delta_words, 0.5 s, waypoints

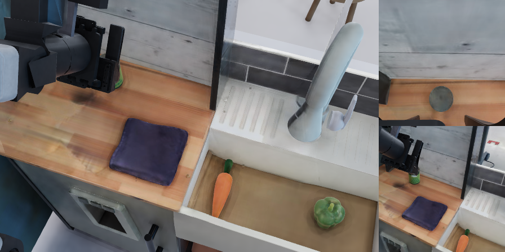R -157 556 437, 24 67 70, 95 0 -33, 69. Camera 766, 0 86 51, 100 0 0

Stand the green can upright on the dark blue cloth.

R right 6 down 34 away 23 tipnear 1 open 1
